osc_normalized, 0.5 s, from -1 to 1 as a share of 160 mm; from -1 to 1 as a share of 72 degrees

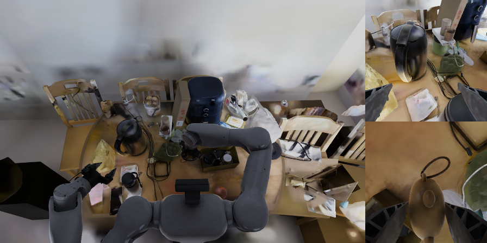R 382 -2 132, 0 7 -100, 64 76 5, 40. L 249 403 305, 75 -32 -57, -37 -93 3, 83. Camera -148 17 1300, 55 2 -83, -1 -100 -2

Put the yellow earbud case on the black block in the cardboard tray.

[0.120, -0.435, 0.004, -0.013, -0.020, 0.308, 1.00, 0.000, 0.000, 0.000, 0.000, 0.000, 0.000, -1.00]
